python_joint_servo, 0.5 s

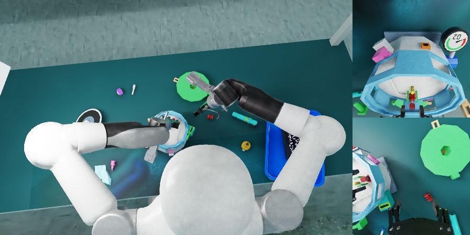R joints 89 41 -95 -94 119 61 -31, 466 -92 159, 22 23 -95, 64 -77 -4, 69. L joints -112 32 128 -116 44 -13 -41, 419 46 159, 44 -25 -86, 49 87 0, 32. Camera 8 51 1260, 36 -2 -93, -9 -100 -1
right.servo_j([1.554, 0.707, -1.655, -1.648, 2.083, 1.061, -0.538])
right.gripper.move(0.069)
left.servo_j([-1.957, 0.554, 2.233, -2.016, 0.765, -0.224, -0.724])
left.gripper.move(0.032)

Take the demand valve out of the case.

left.servo_j([-1.892, 0.538, 2.215, -1.970, 0.801, -0.226, -0.723])
